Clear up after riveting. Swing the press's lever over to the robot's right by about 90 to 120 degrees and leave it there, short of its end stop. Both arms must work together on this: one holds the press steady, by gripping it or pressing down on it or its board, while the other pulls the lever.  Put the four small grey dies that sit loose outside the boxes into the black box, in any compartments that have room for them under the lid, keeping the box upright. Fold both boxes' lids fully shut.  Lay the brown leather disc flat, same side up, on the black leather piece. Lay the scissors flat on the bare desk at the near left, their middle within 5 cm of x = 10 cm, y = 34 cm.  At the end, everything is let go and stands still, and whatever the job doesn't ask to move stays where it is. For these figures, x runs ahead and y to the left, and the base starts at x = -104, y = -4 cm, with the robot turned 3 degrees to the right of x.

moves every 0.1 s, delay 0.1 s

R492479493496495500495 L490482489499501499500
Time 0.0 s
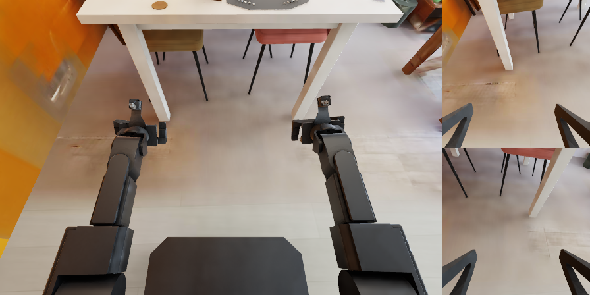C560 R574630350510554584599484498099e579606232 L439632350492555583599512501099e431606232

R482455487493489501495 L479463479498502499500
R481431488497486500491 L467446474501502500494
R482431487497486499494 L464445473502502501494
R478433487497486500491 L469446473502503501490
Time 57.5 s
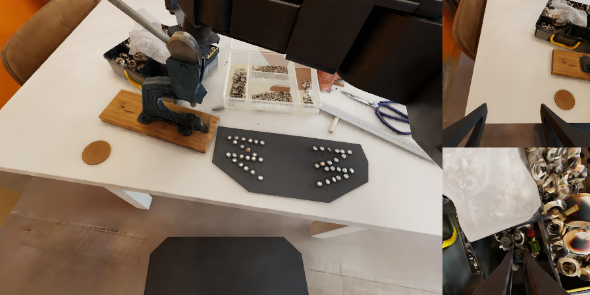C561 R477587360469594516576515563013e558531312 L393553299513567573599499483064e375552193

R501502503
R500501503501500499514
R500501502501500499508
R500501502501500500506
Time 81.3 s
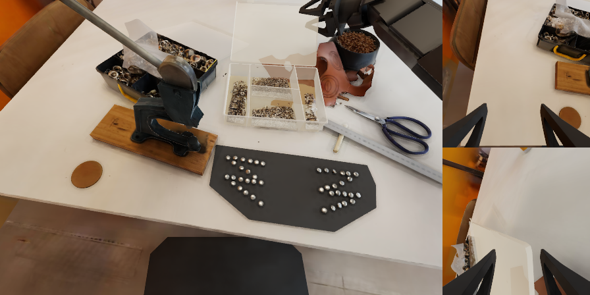C560 R556571397430545556563576517053e605540294 L392550300513567573598499483064e373549194

R500472487513490492500
R503471480514489491496
R501470478514489491500
R498473474514487491493
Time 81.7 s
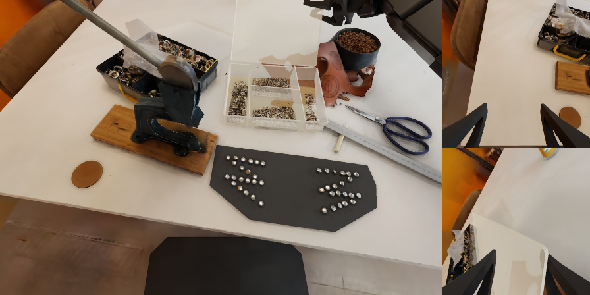C560 R556562393428543555566565537051e609537291 L392550300513567573598499483064e373549194

R497475472514486491500e517497485
R498479472513487492494e516499485
R498478472514487495500
R500490470513488492494
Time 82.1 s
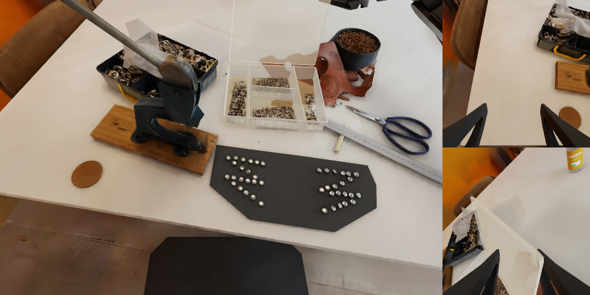C560 R554551382423541549563546562043e616535286 L392550300513567573598499483064e373549194

R502494471512489493500
R500495470513488493495
R500497471513488493500
R501498472513489493500
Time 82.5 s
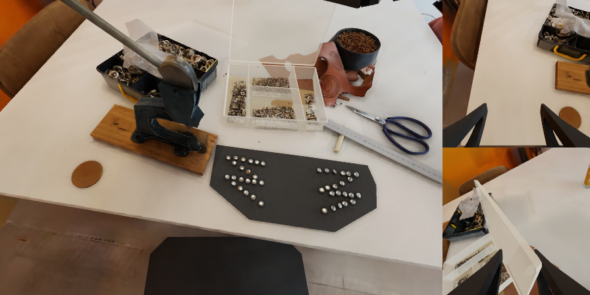C560 R554548371419540543555525580037e621533281 L392550300513567573598499483064e373549194

R504500475514490492500
R504501476514490492500
R504502478513491492500
R503502478513490492500
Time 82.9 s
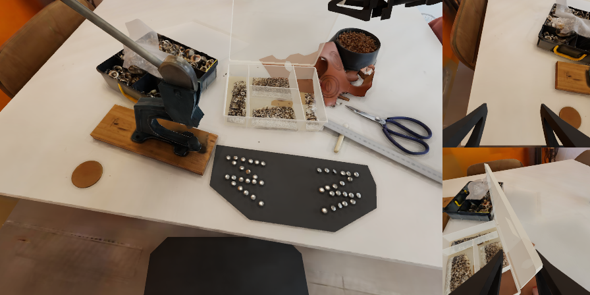C560 R554547362418542539543501590036e625533276 L392550300513567573598499483064e373549194

R503502478513490492500
R503503480514491492495
R502504479514490492495e505510488
R500504479513490493500e504512490
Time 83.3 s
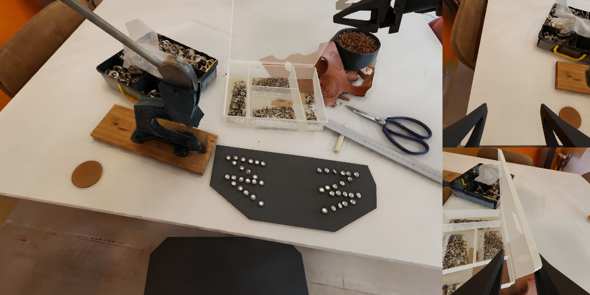C560 R555549354418545536528476593032e628534272 L392550300513567573598499483064e373549194

R498503481514490494500
R496506477514489493500
R496508474514490492500
R496513470514490492504
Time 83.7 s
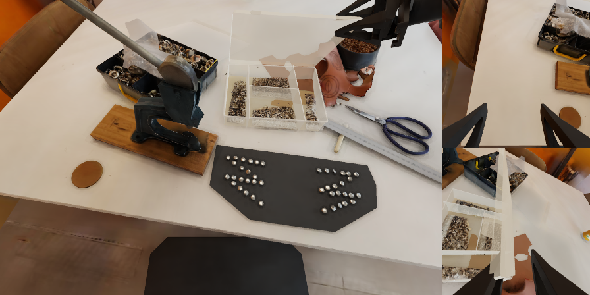C560 R554551347419547534511455589031e629539268 L392550300513567573598499483064e373549194

R496515468514489492500
R495520468513488492507
R495521470513488492505
R495523472513489492507
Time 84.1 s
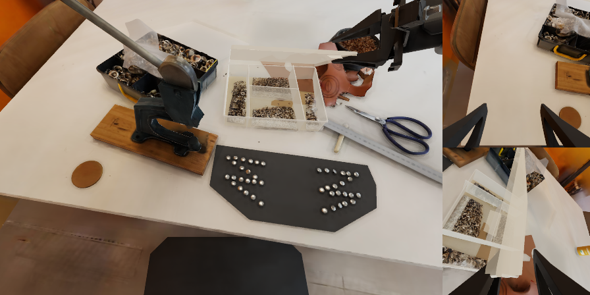C560 R553559337420551532491437577037e631545261 L392550300513567573598499483064e373549194

R495525473513489492505
R495528475511489493507
R496530477508490493505
R497524482503493495500
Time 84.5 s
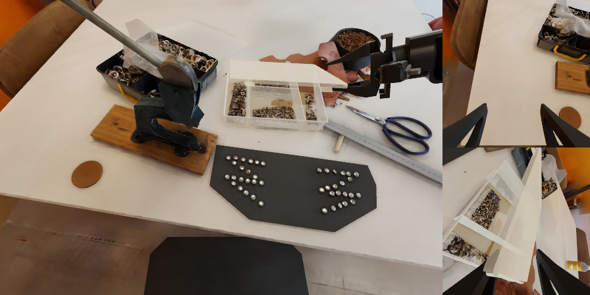C560 R551568330421553531474425561045e633547255 L392550300513567573598499483064e373549194

R503516487501496496500
R510512492503497497500
R515511492501498498500
R516510492498499498500
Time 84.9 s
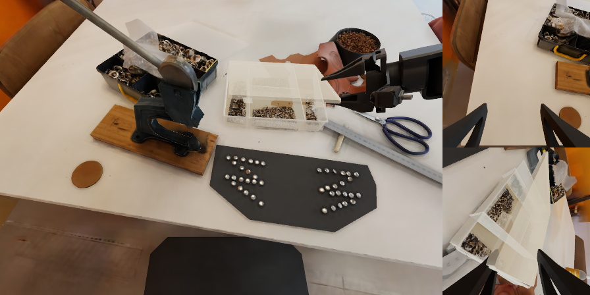C560 R553573326421554529468423555046e634546252 L392550300513567573598499483064e373549194

R514505496
R510505498
R509506498
R510506497
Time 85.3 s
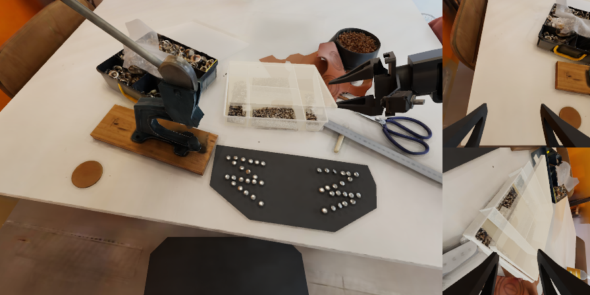C560 R556573325421554528466423554046e636543249 L392550300513567573598499483064e373549194

R513506498
R513506498
R512506498
R510507498
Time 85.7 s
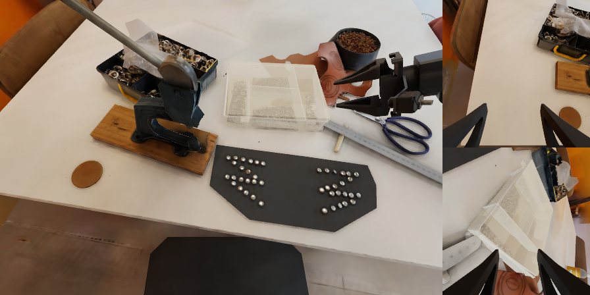C560 R559573325421554528466423554046e637542248 L392550300513567573598499483064e373549194

R507507498
R505506499
R504506498
R504506498
R504506498
R504506498
R504506498
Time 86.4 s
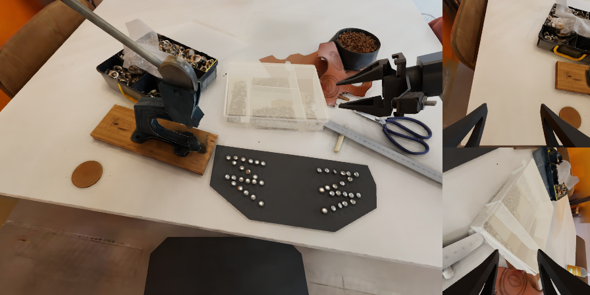C560 R560574324421554528466423554046e637541247 L392550300513567573598499483064e373549194

R503504499
R502502500
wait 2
R503489502496503500500
R505477504493505501500
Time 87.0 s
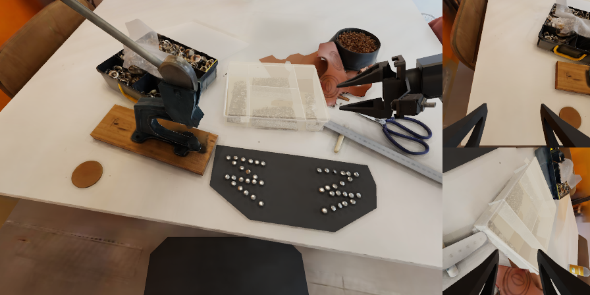C560 R561575324422557527466426558046e637541247 L392550300513567573598499483064e373549194

R499473512492506504500
R495481518490509505500
R487493518486510506500
R483495517486509506500
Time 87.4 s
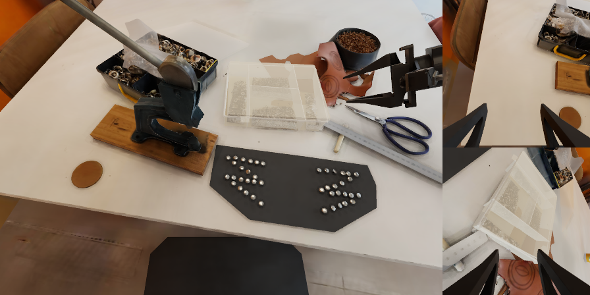C560 R562571326424560526475437574046e636541251 L392550300513567573598499483064e373549194

R487491520487509506500
R490492519487510506500
R490494519486510506500
R488499516485509505500e494488520
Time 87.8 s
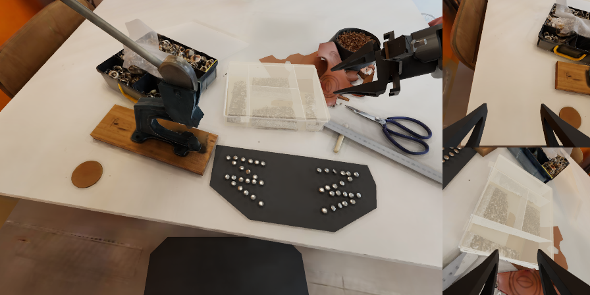C560 R557570331423559524491454588046e631545259 L392550300513567573598499483064e373549194

R488499517485509504500e494485521
R488499514484508503500
R488499515485509504500
R486499514485508504500
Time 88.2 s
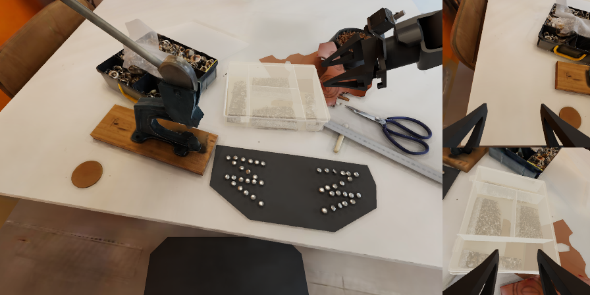C560 R553570337423560521508476597046e629541266 L392550300513567573598499483064e373549194

R486499513485508504500
R485497515486508504500
R485497514485508504500
R485497514485508505500
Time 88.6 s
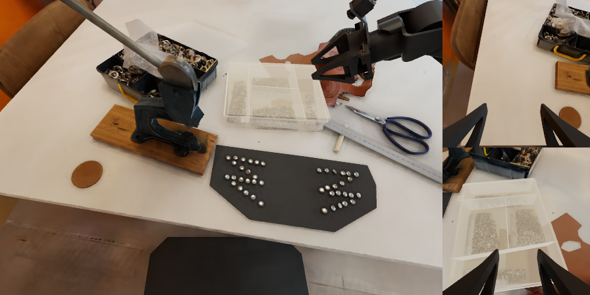C560 R548571342422560518522500597046e627539272 L392550300513567573598499483064e373549194

R485497514486508505500
R485497514486509504500
R484495513486508504500
R484494512486507505500
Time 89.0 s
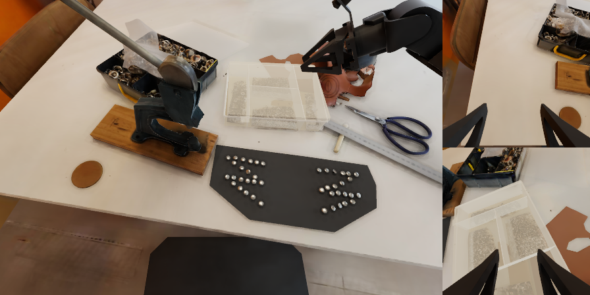C560 R544571348421559516536523590046e623538277 L392550300513567573598499483064e373549194

R484495513485508505500
R484495513485508505500
R484495513486508505500
R484494514486508505500
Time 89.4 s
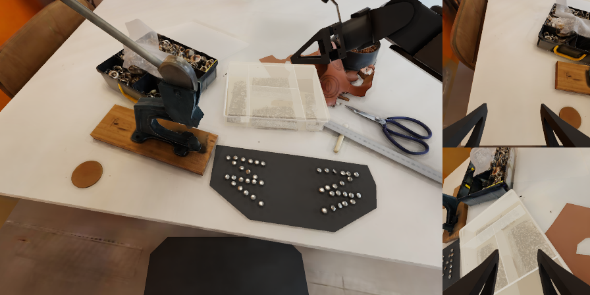C560 R540572352419557514545546576046e619539281 L392550300513567573598499483064e373549194

R484494513486508505500
R483493514486508505500
R483493513486508505500
R483493514486508505500e485506512
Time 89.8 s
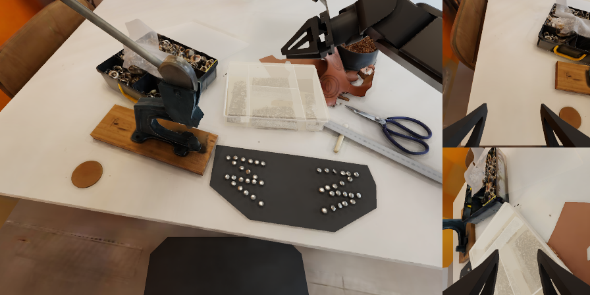C560 R536572358418555512552564556046e615540285 L392550300513567573598499483064e373549194

R484493513486507505500e485508511
R482490514486509507500
R484495513485509506500
R485496513486508506500
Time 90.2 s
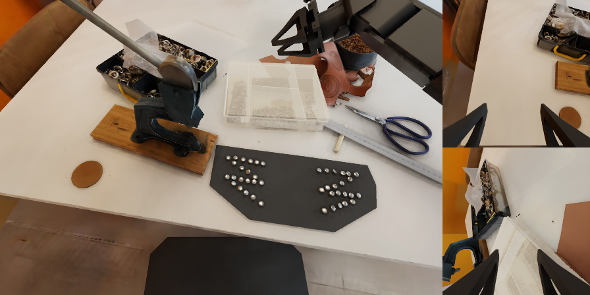C560 R531572363417554511554577532046e610542289 L392550300513567573598499483064e373549194

R485496514486509506500
R485494514486509506500e481514509
R485493514486509506500e479517508
R482494514486509508500
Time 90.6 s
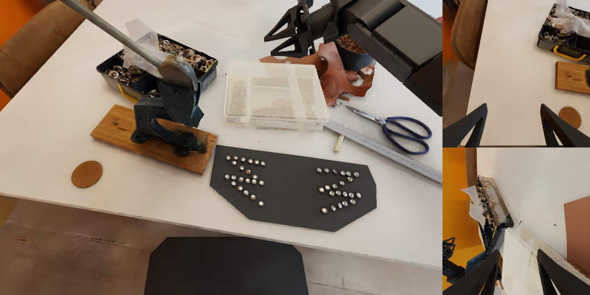C560 R527572368415551512552585506046e604544292 L392550300513567573598499483064e373549194

R485506510484508506500
R487505511484509506500
R487502513485510506496e476517506
R486501513486509506500e473519507
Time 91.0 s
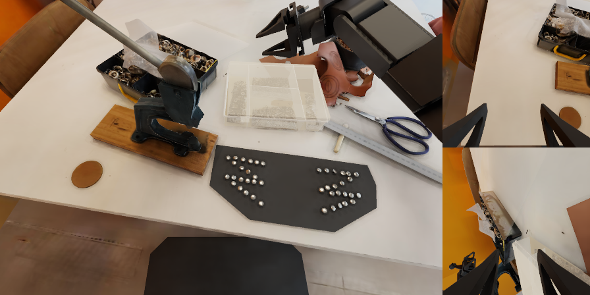C560 R524576372414550512547586479045e597548296 L392550300513567573598499483064e373549194

R481500511485509509500
R484505510484509506500
R486502510490507504500
R485500506496502504500e481510504
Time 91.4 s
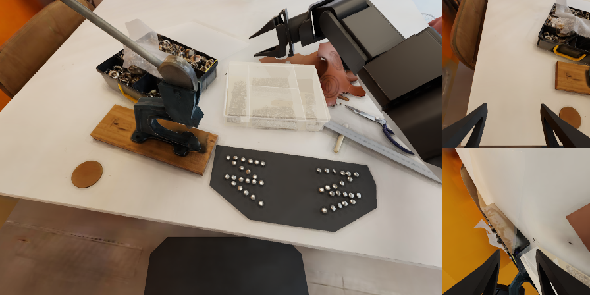C560 R519580376413548514537581455043e589553298 L392550300513567573598499483064e373549194

R485495504499500503500e482510503
R485495504499501504500
R490501500
R493502501
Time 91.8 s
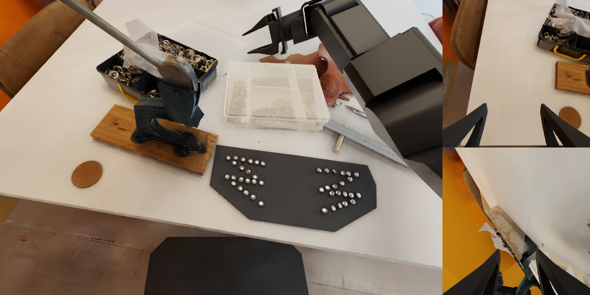C560 R515579378412546514535581453043e583555300 L392550300513567573598499483064e373549194

R491500501499501502500
R488500501499501503500
R488499500
R491500500
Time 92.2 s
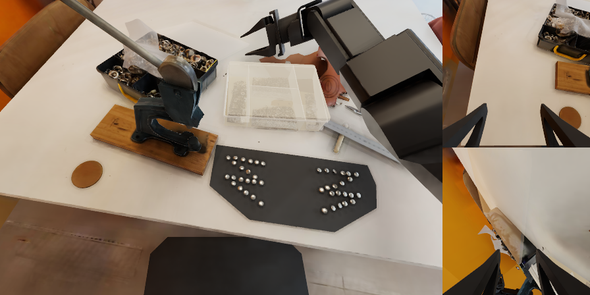C560 R514581378412546515534581451043e582555300 L392550300513567573598499483064e373549194

R494498500
R495497500
R495497500
R495497500
R495497500
R494496500
R495497500
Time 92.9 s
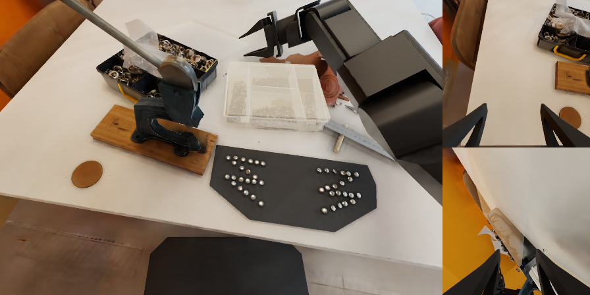C560 R513581379412545515533581451043e581556300 L392550300513567573598499483064e373549194

R498498500
hold
R499498500
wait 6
R493507501
R486514502
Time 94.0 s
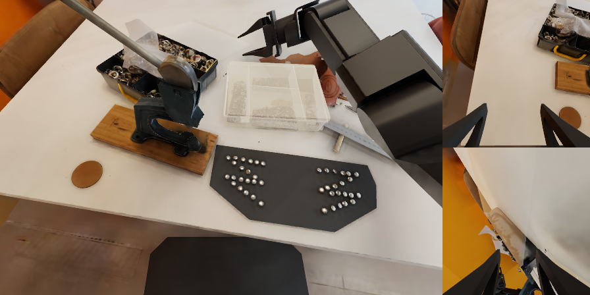C560 R512581379412544515533581452043e580556300 L392550300513567573598499483064e373549194

R478516501
R476515501
R481506503502499499500
R486500504505499498500
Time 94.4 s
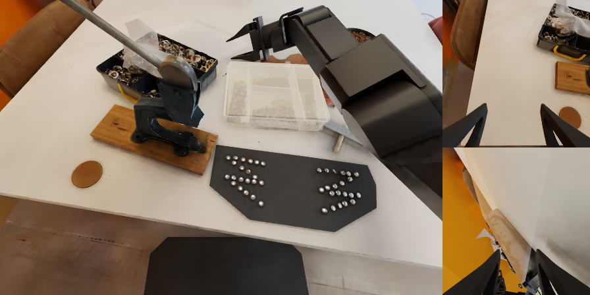C560 R503585380411542515531582452043e575557301 L392550300513567573598499483064e373549194

R495492504512498497500
R500486502517497497500
R500481499520496497500
R503482497520496496500
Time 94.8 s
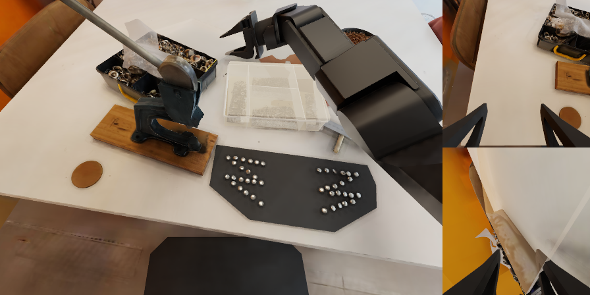C560 R500581381411542520534588468043e574558301 L392550300513567573598499483064e373549194

R501483496519495496500
R500482495520495496500e508507493
R499484495520496495500e507508493
R498482493519496497500
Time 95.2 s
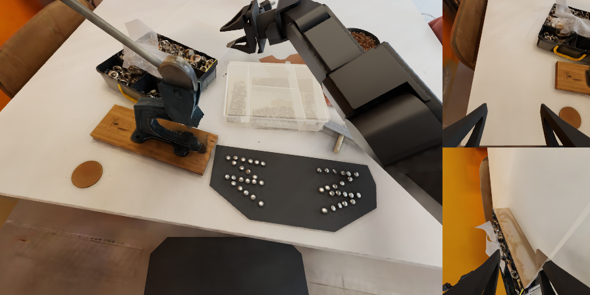C560 R500576381413541527541591495043e578560299 L392550300513567573598499483064e373549194

R498483493519496496500
R498484492520496496500
R498488491519496495494
R497490491519496495494
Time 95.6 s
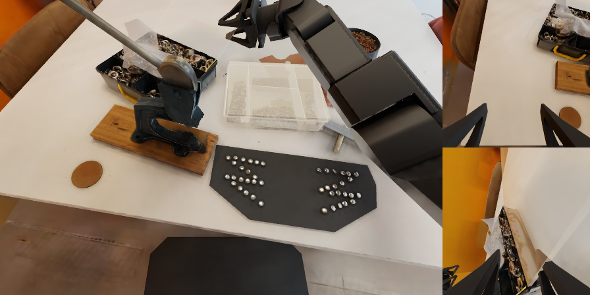C560 R499569379413536534545587522041e581563296 L392550300513567573598499483064e373549194

R497490491519497495495
R496492490518497494500
R496493489519497494500
R496493489519497494500
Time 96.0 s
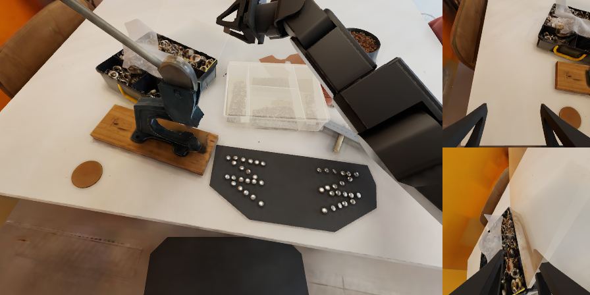C560 R498565377414532541549574546036e584564294 L392550300513567573598499483064e373549194

R496494488518497494495
R495495488518497493495e505505495
R495496488518498493495e504505494
R493495487518498495500
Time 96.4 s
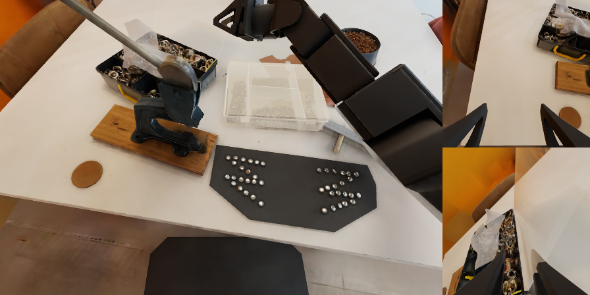C560 R496563373416528547554554565030e586564293 L392550300513567573598499483064e373549194

R494495487518498493500
R494496488518499492500
R494497488517498491500
R494498487516496490500
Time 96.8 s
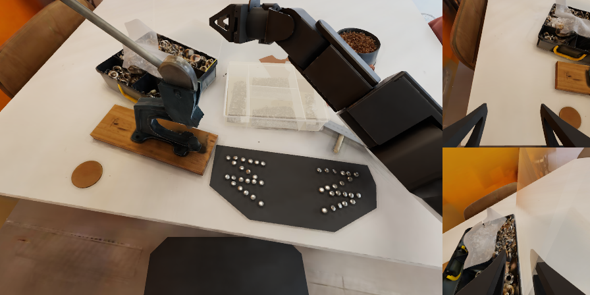C560 R494560370418522553558530576029e587565292 L392550300513567573598499483064e373549194

R495496489516495489500
R496495491516495488500
R495492492517495488500
R494490491517495489500
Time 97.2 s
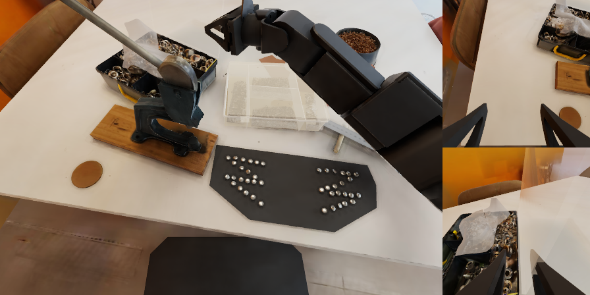C560 R491561366419523553556504583029e589563292 L392550300513567573598499483064e373549194

R493492490516494489500
R493494489515494488500
R493497489514494486500
R491500485512493485500e501489506
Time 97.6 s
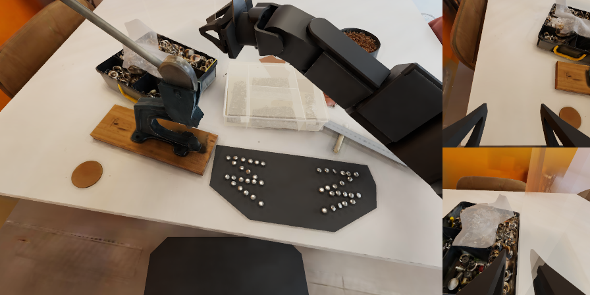C560 R488559363419525552548478585029e590559294 L392550300513567573598499483064e373549194

R491505484510493483500e499489507
R489506484509492484500
R488507485510491484506
R490508487509491484506
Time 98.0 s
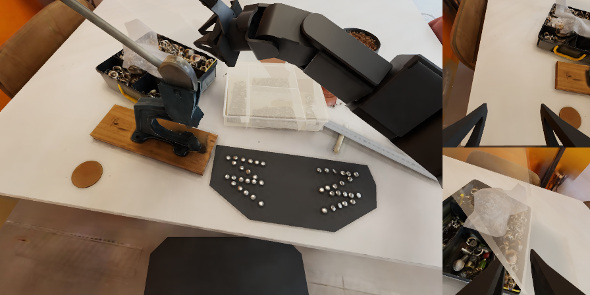C560 R485563357421537548531457585030e590555297 L392550300513567573598499483064e373549194

R491510487509491484508
R490512488509491484505
R489515488507490484507
R489516489507489484505
